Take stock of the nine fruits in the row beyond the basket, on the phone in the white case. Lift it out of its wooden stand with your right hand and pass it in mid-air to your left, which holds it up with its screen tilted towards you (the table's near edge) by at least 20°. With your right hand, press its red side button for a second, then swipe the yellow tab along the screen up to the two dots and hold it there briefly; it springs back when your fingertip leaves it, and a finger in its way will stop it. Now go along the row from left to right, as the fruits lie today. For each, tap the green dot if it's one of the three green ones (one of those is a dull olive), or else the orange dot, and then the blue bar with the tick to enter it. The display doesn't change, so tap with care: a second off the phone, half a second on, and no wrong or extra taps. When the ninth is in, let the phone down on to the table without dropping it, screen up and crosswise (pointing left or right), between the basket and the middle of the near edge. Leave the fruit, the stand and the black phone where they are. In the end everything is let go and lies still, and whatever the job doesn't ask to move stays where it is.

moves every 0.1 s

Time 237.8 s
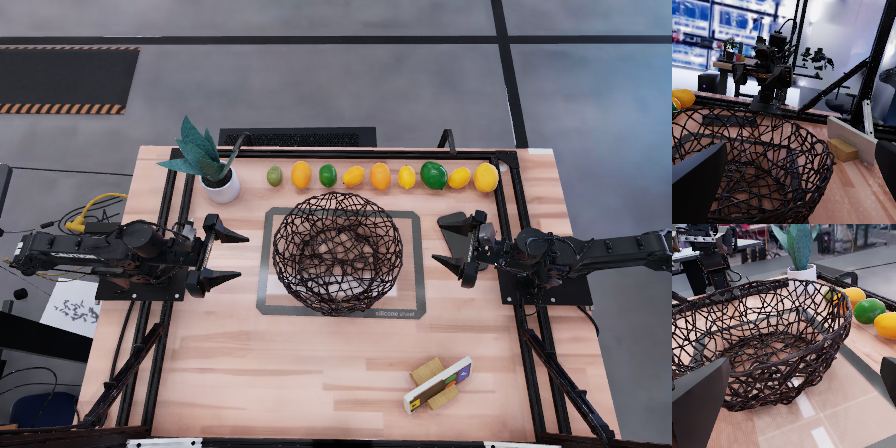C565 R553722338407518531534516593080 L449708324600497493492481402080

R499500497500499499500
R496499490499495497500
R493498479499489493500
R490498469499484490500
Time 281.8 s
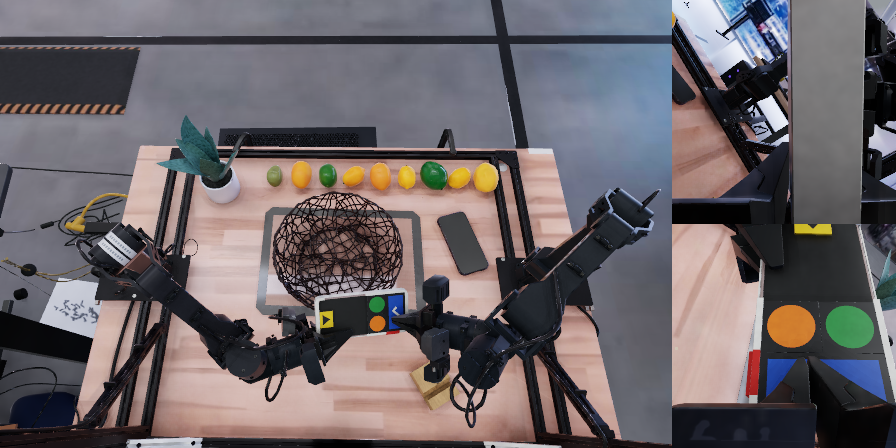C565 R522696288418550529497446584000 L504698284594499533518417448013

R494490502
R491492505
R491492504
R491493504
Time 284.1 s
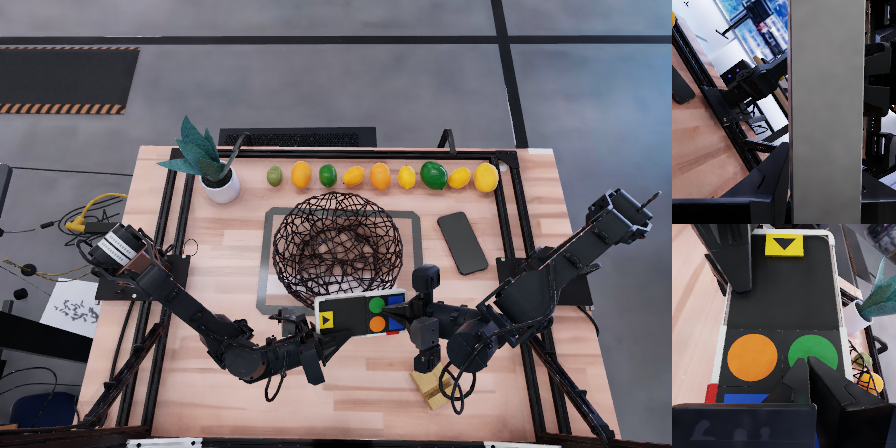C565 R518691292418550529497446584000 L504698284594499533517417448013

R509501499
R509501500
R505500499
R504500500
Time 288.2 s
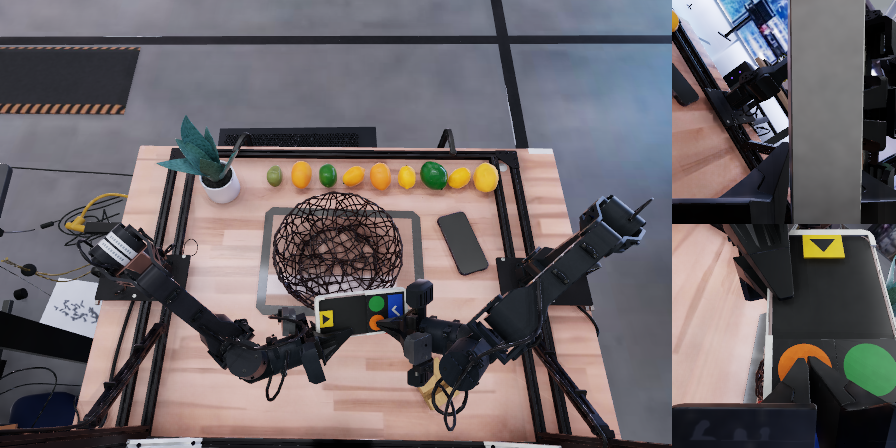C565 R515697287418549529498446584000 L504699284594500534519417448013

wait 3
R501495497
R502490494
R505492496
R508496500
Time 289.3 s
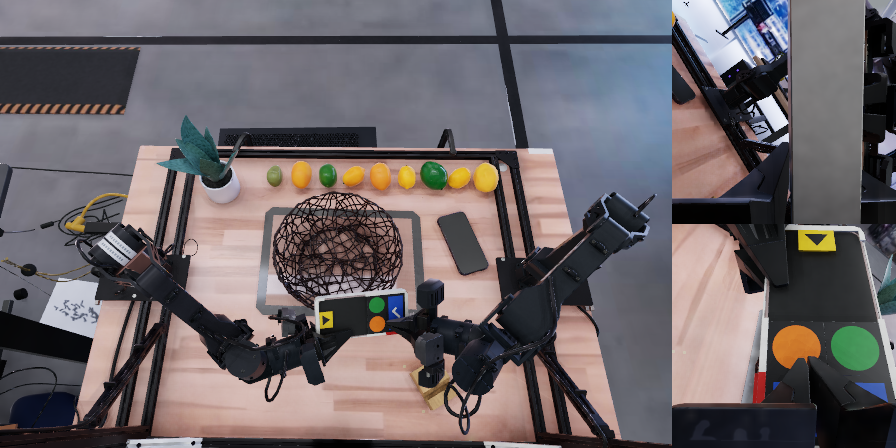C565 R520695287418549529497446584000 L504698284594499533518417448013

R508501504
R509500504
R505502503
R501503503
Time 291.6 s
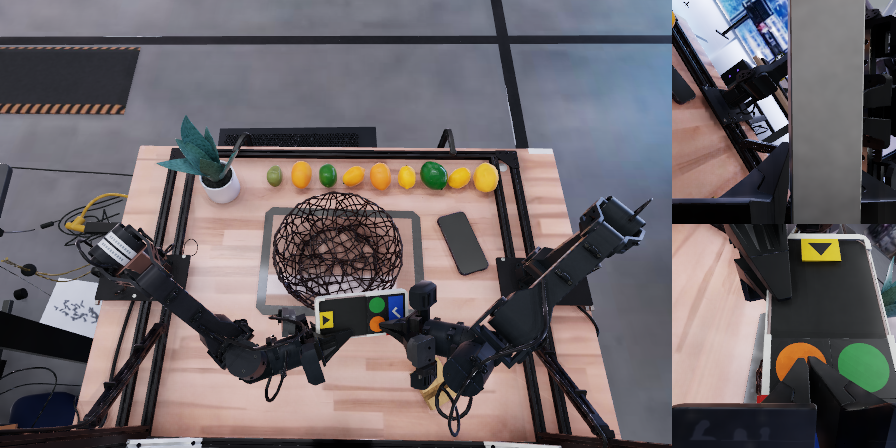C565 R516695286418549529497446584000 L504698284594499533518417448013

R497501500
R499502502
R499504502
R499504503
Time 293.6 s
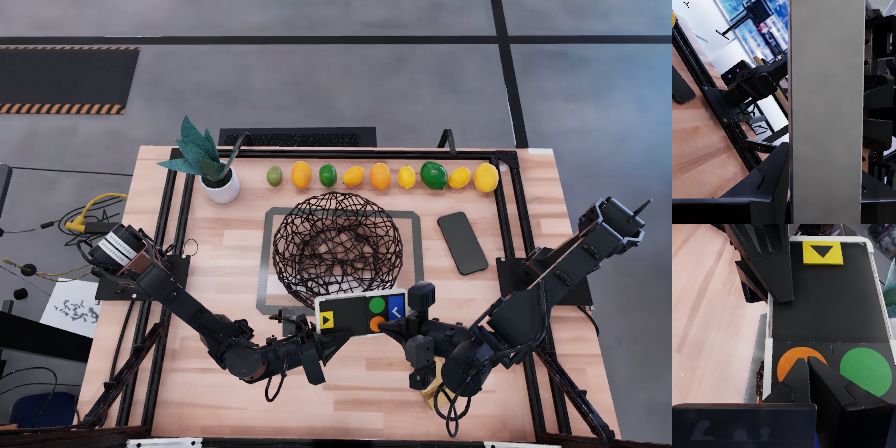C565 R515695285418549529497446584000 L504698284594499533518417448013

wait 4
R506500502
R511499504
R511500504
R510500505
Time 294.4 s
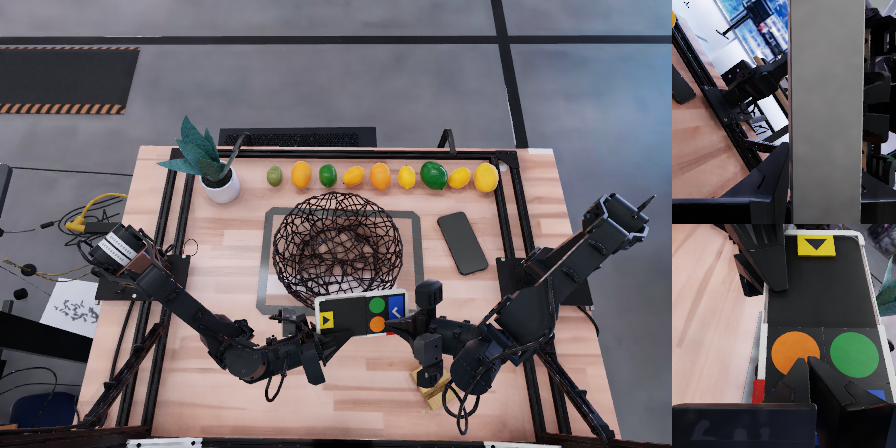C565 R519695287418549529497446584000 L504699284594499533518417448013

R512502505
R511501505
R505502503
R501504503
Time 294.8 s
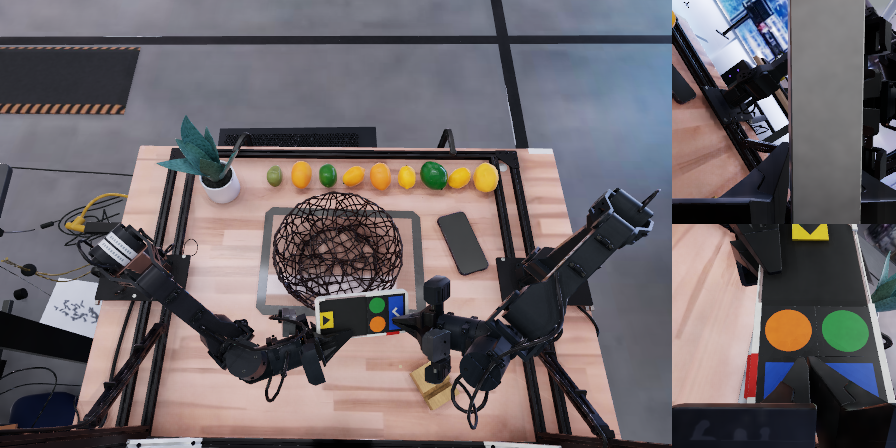C565 R522695288418549529497446584000 L504699284594499533518417448013

R499506504
R498508504
R499505503
R500502502
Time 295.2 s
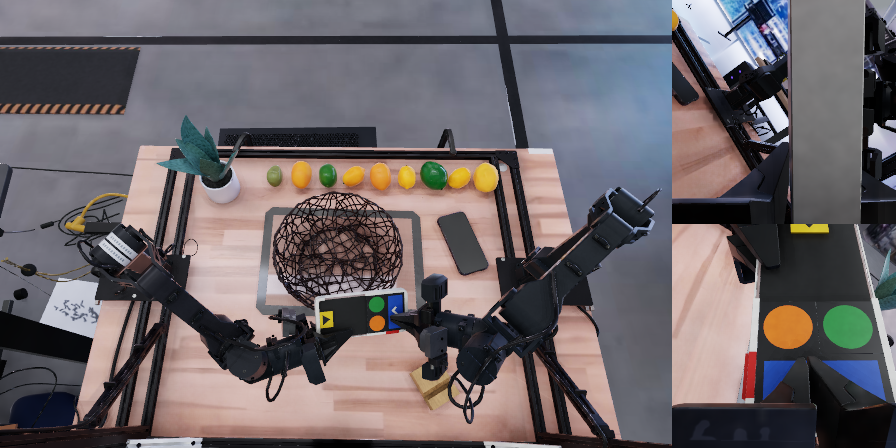C565 R522697289418549529498446584000 L504699284594500534519417448013

hold
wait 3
R501495497
R502491493
R499492493
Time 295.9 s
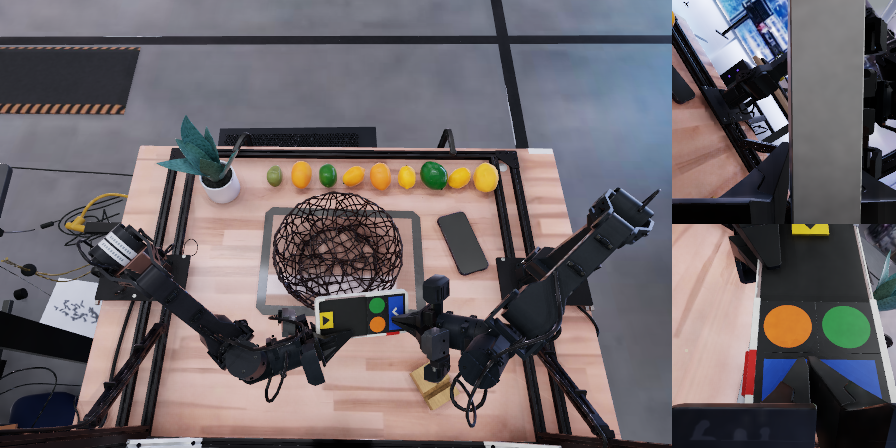C565 R522695288418549529497446584000 L504698283594499533517416448013

R494496494
R491498496
R492498496
R492499496
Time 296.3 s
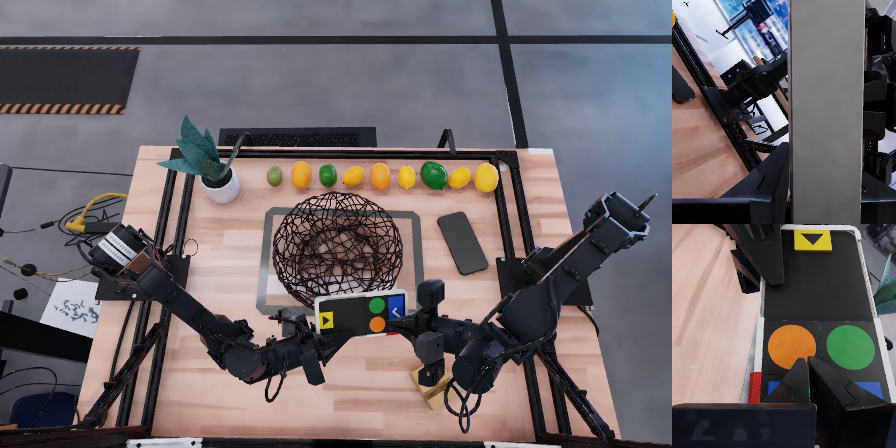C565 R519695287418549529498446584000 L504698284594499533517417448013

R491500497
R491500497
R491500497
R494502499
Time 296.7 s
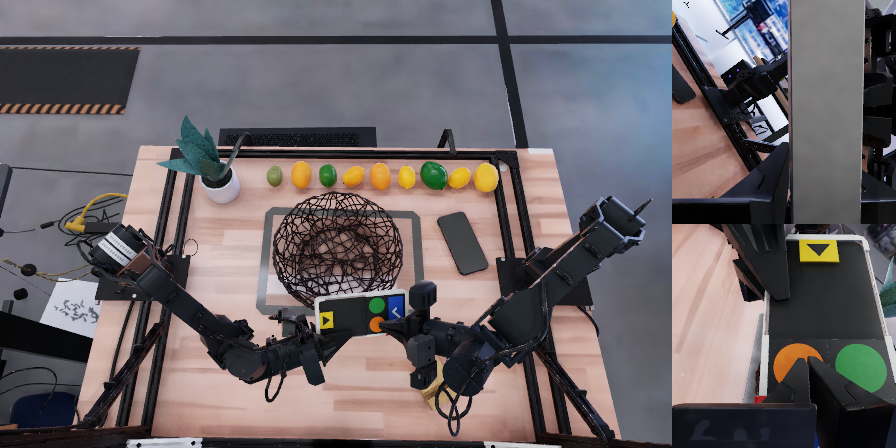C565 R516695286418549529498446584000 L504698284594499533518417448013

R497503501
R499506503
R498506505
R499504503
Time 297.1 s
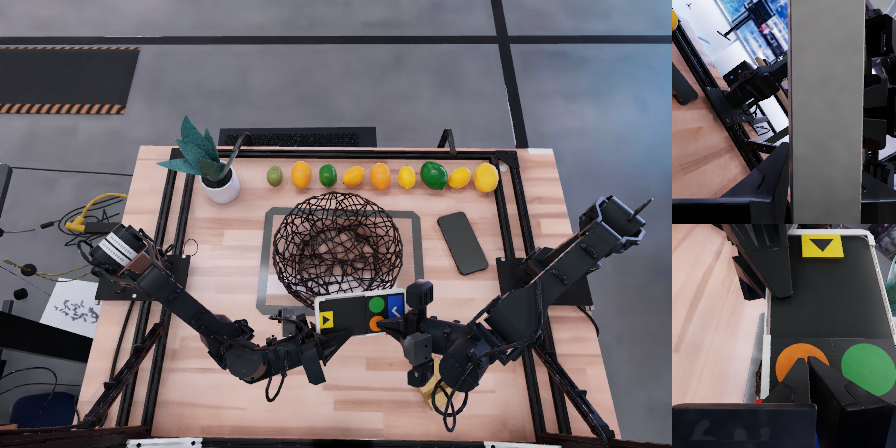C565 R515697287418549529497446584000 L504699284594500534518417447013

hold
hold
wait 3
R501495497
R502490493
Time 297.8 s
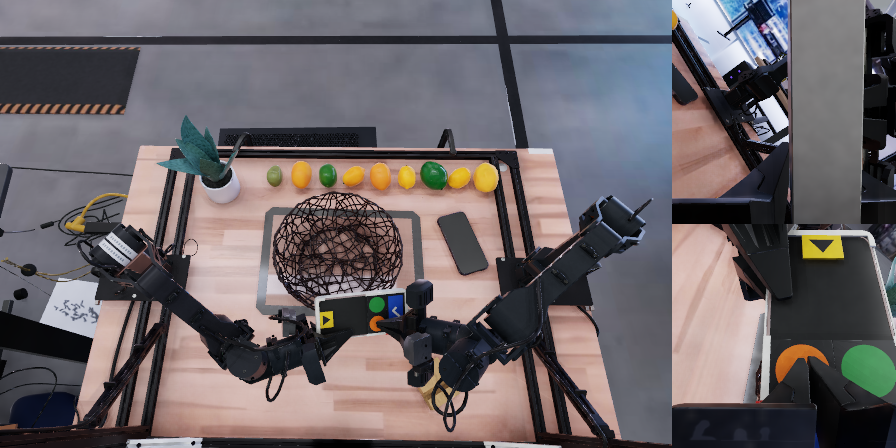C565 R515697287418549529497446584000 L504699284594499534518417448013

R505491495
R507495500
R509499502
R509498502
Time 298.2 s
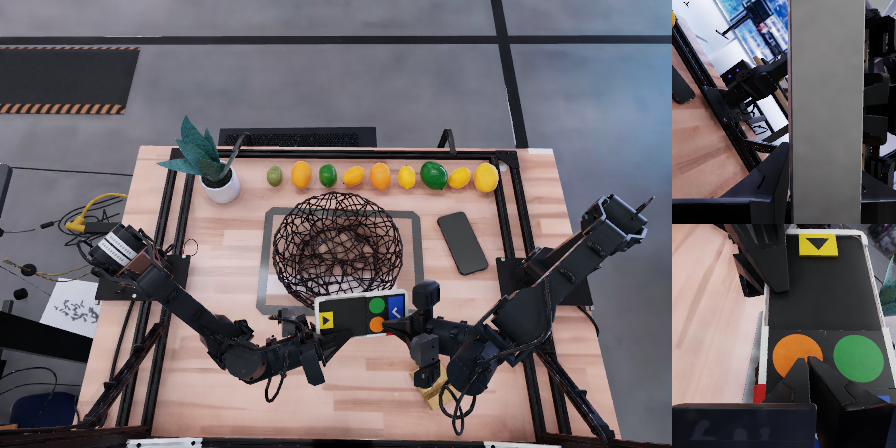C565 R518695286418550529497446584000 L504698284594499533518417448013

R509499502
R508499503
R505499502
R504499502
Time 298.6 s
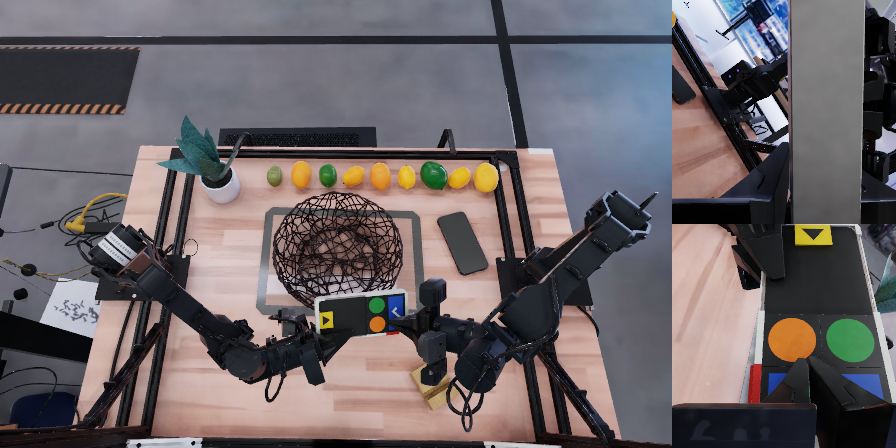C565 R521695287418549529497446584000 L504698284594499533518417448013

R505499502
R505500502
R502501502
R500502502
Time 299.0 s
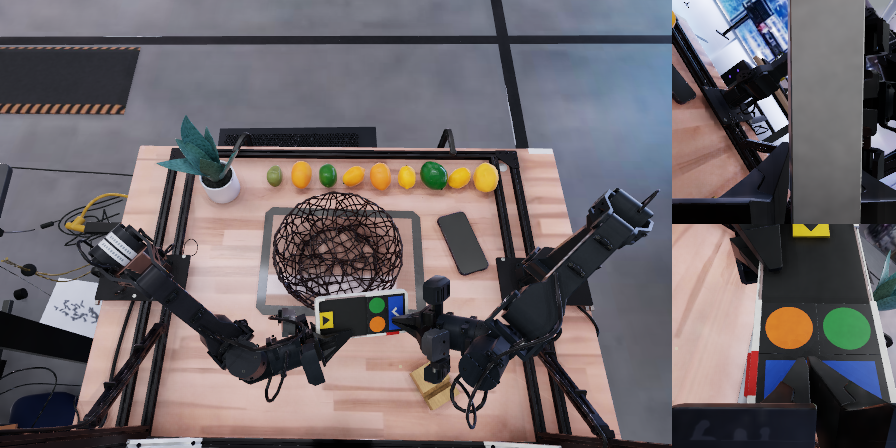C565 R522696288418549529497446584000 L504699284594499533518417448013

R499503502
R499503502
R499503502
R499503502
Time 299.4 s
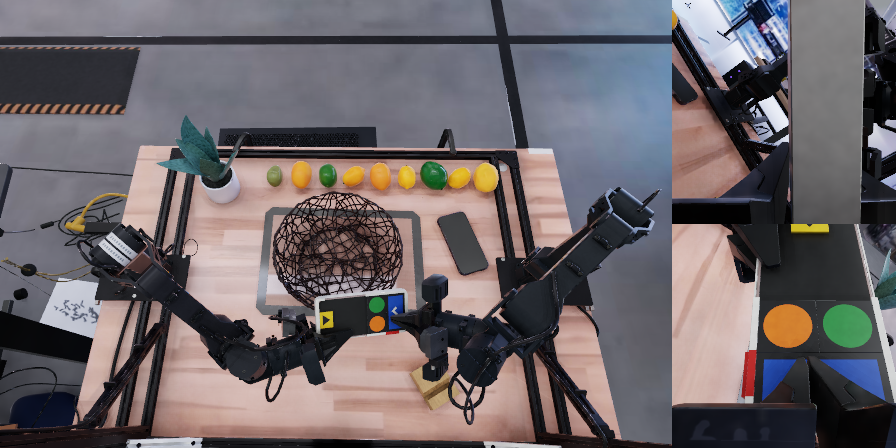C565 R522697289418549529498446584000 L504699284594499534518417448013

hold
hold
hold
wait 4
R502495496
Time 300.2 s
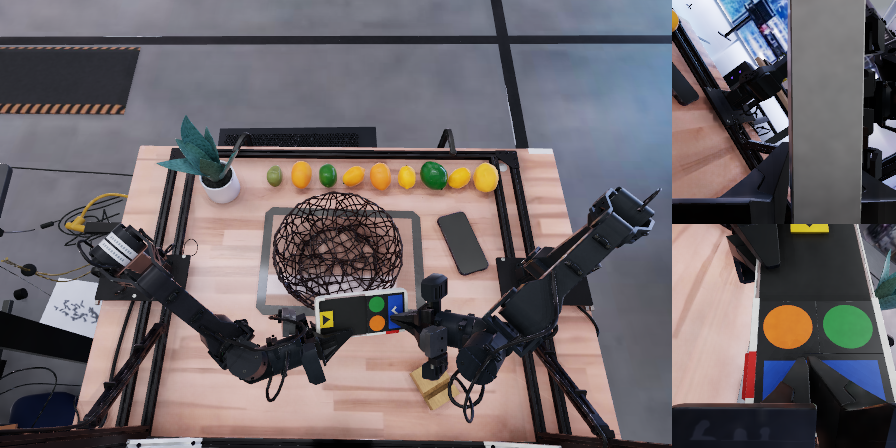C565 R522697289418549529497446584000 L504699284594499534518417448013

R503490493
R502492495
R500496498
hold
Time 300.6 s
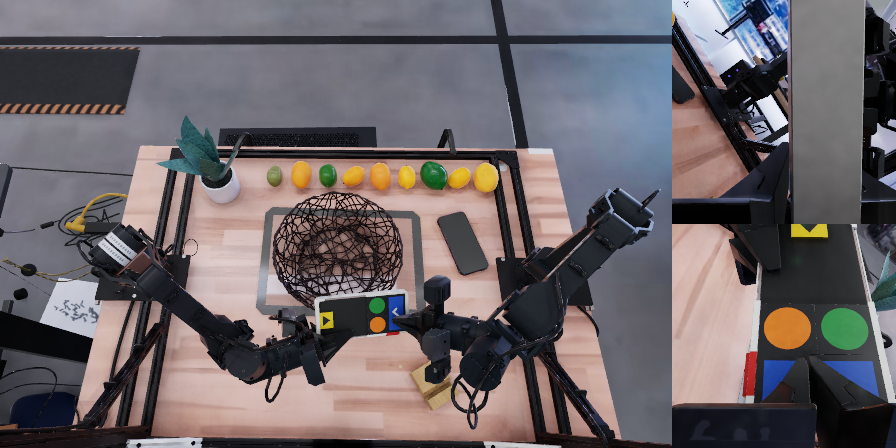C565 R522695288418549529497446584000 L504698283594499533517416448013

hold
R500498499
R500498499
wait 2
R493495504
R486490507
R485490510
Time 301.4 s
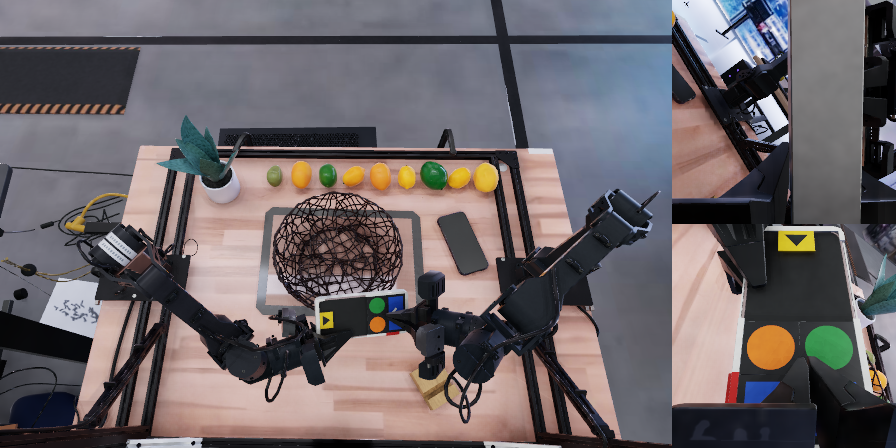C565 R519693290418549529498446584000 L504698284594499533518417448013

R488493508
R489495507
R493496504
R497500503
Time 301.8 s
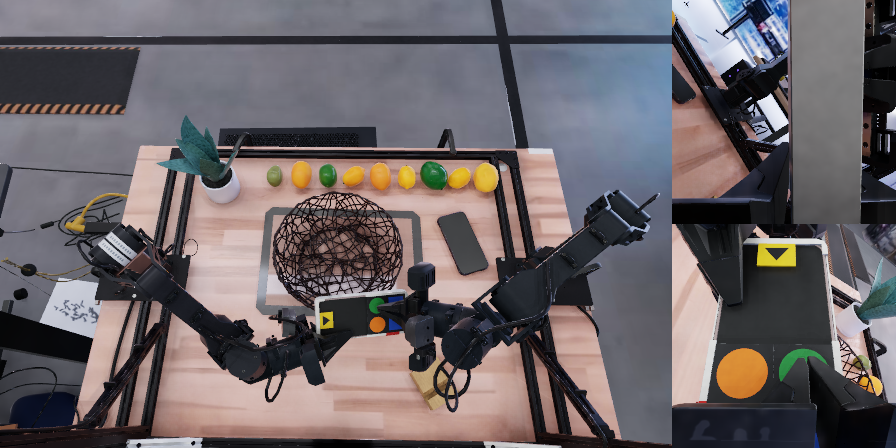C565 R515690293418549529497446584000 L504699284594499533518417448013

R499503502
R499507504
R498508506
R499506504
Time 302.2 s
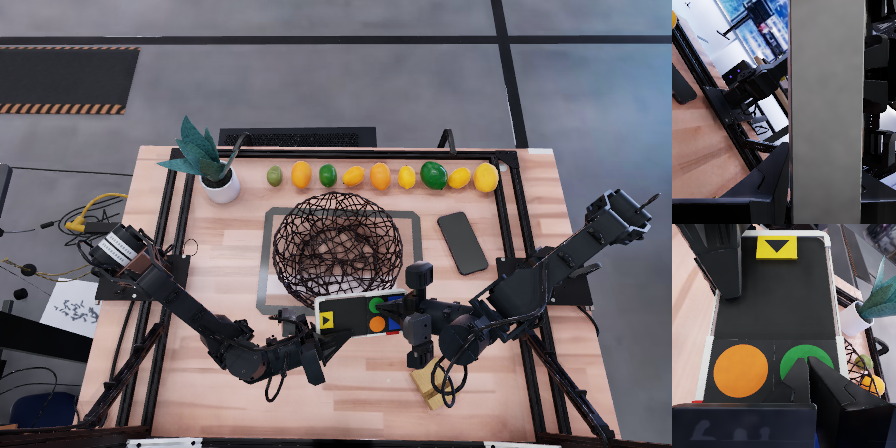C565 R515692294418549529498447584000 L504699284594499533518417448013

R500502501
hold
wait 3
R501495497
R502490494
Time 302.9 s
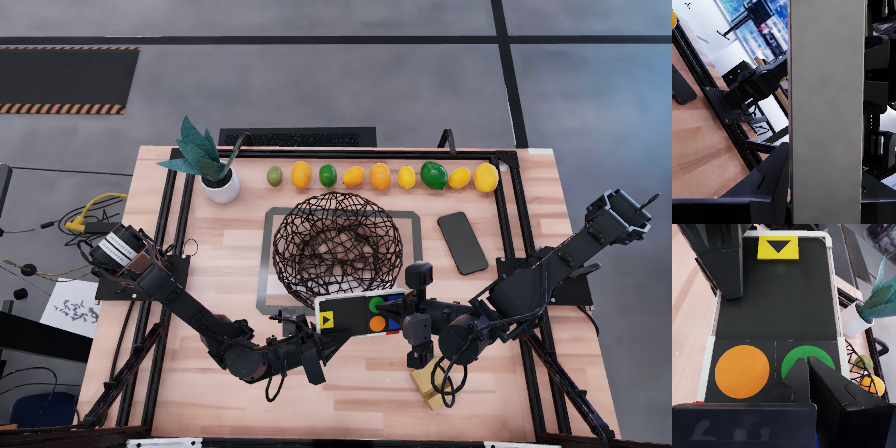C565 R515692293418549529497446584000 L504699284594499533518417448013

R505493495
R508498497
R509502498
R509502499
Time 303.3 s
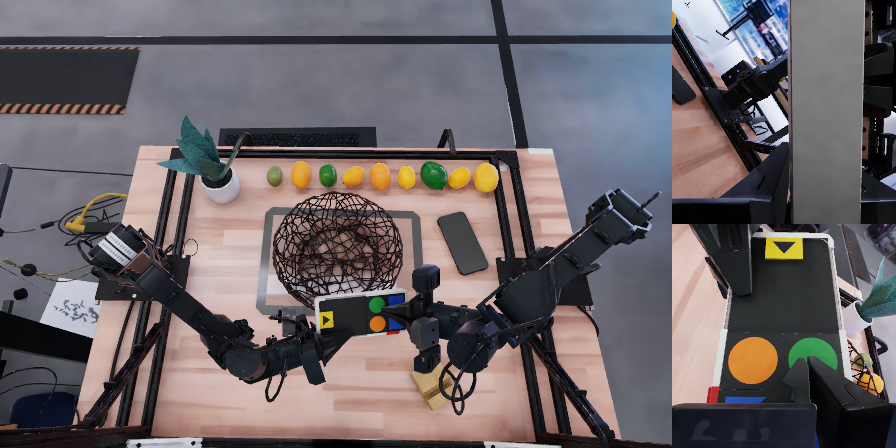C565 R518691292418550529497446584000 L504698284594499533518417448013

R508502500
R509502500
R509503501
R508503501
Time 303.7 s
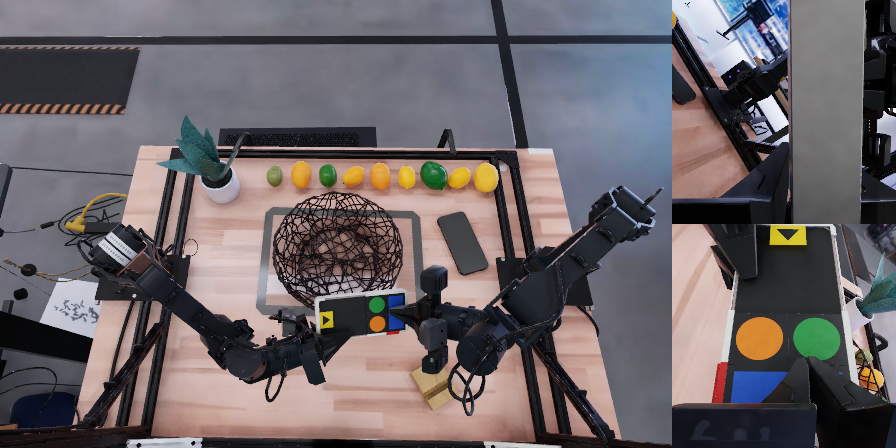C565 R521692292418549529497446584000 L504698284594499533518417448013

R504504502
R501504502
R499505504
R499507505
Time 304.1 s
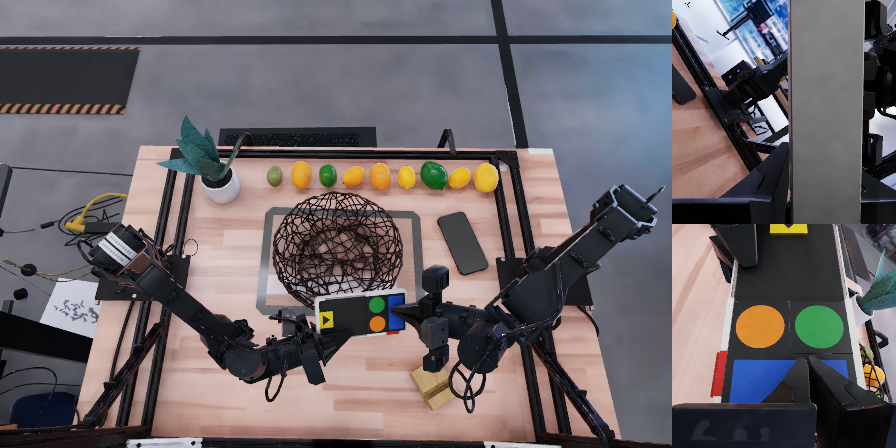C565 R522694293418549529498446584000 L504699284594499533518417448013

R499505503
R500502501
L500498500
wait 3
R501495497
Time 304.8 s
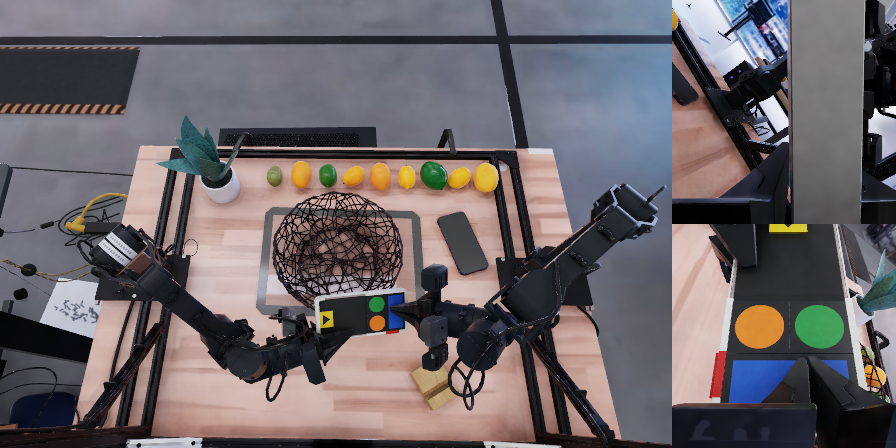C565 R521695293418549529498447584000 L504699284594500534518417447013

R502490493
R498492492
R494497492
R492501492
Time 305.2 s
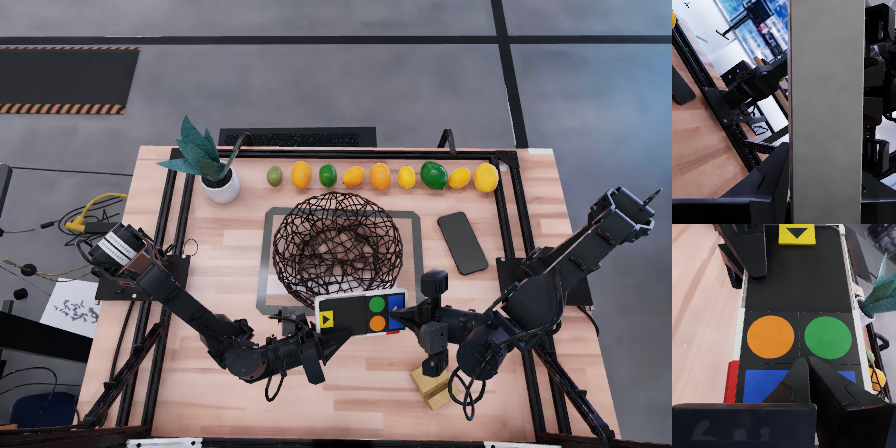C565 R520693290418550529497446584000 L504698284594499533518417448013

R492501491
R492501492
R492502493
R494501496
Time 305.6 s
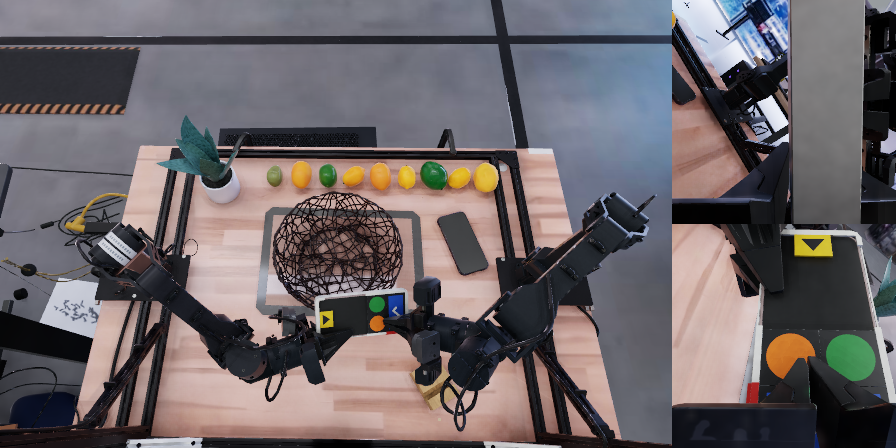C565 R518694287418550529497446584000 L504698284594499533518417448013

R495501496
R495501495
R494501495
R496500498
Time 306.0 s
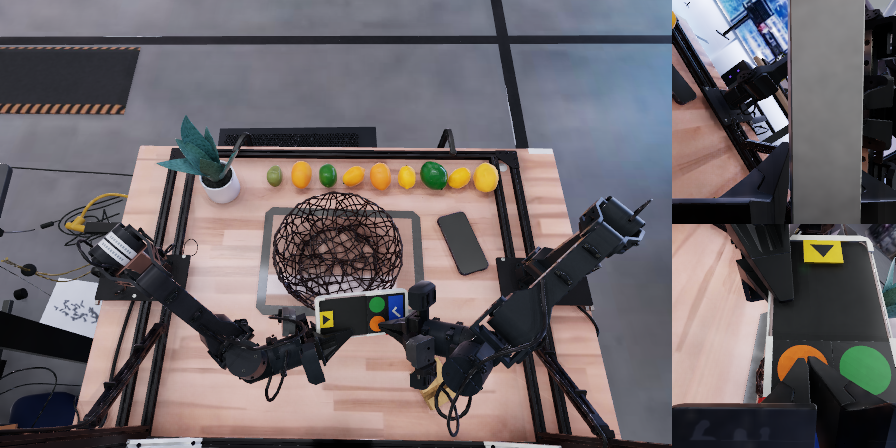C565 R516695286418550529497446584000 L504698284594499533518417448013

R498501500
R499502502
R499503503
R499503503
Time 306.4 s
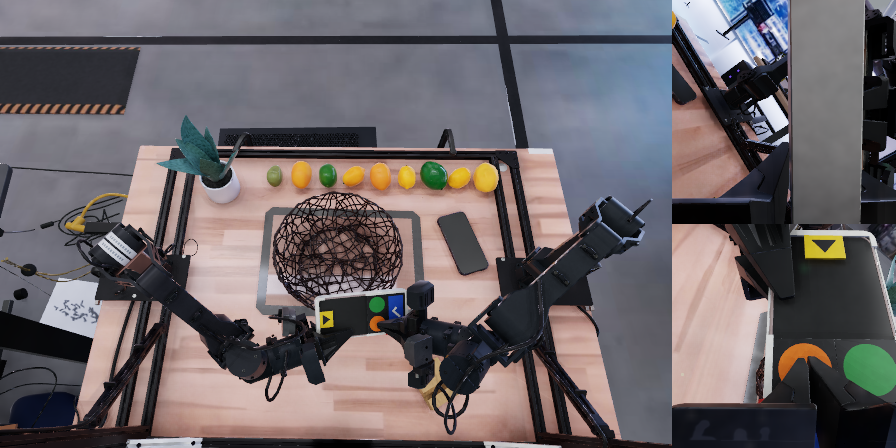C565 R515697286418549529497446584000 L504698284594499533518417448013

R499503502
R499502502
R499502502
hold
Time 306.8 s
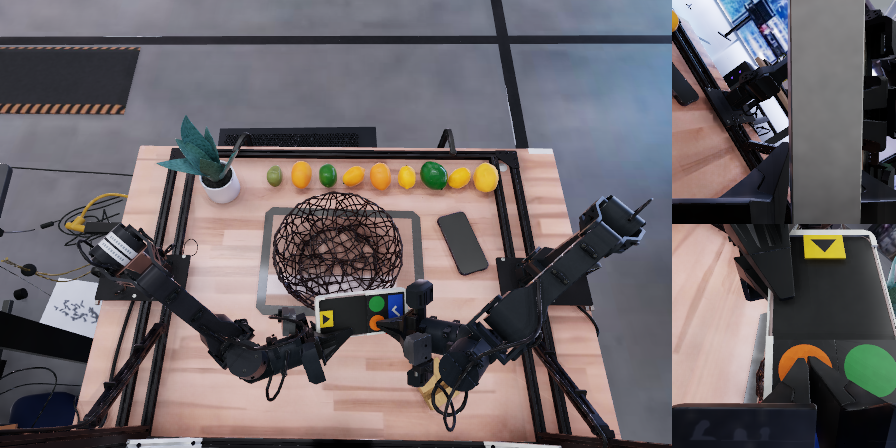C565 R515697287418549529497446584000 L504699284594500534519417448013

hold
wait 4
R502495497
R503490494
R502492494
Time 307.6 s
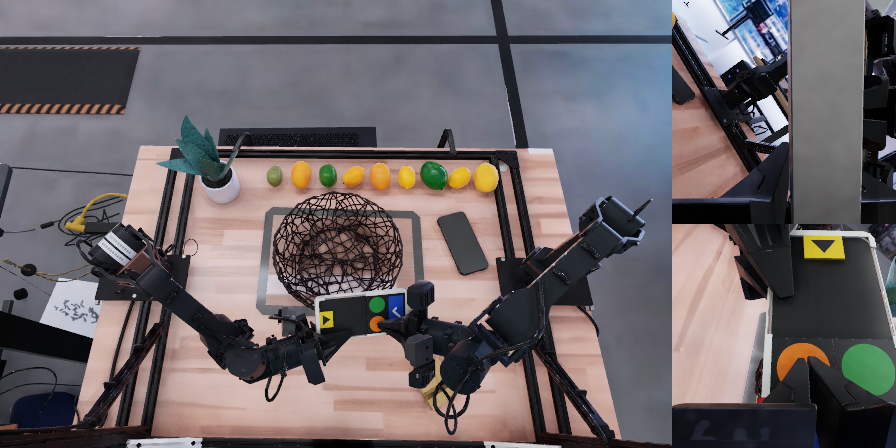C565 R515696286418550529497446584000 L504698284594499533517416448013

R500496497
R499498499
R500498499
R500498499
R500499498
hold
R506499502
R511498504
